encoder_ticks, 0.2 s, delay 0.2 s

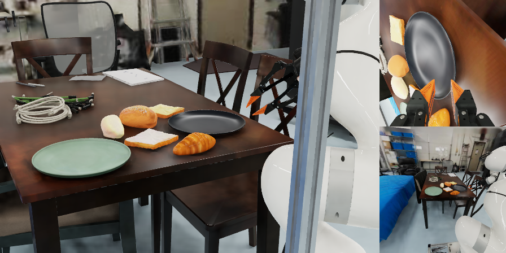R joints -44 -37 -83 61 -56 -29, 661 -304 89, 60 43 -67, -54 -39 -74, 28. Camera -499 533 508, 84 -44 -32, -46 -89 0
1549,1632,1098,2744,1409,1714,28

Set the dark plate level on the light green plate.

1561,1610,1105,2767,1429,1687,28
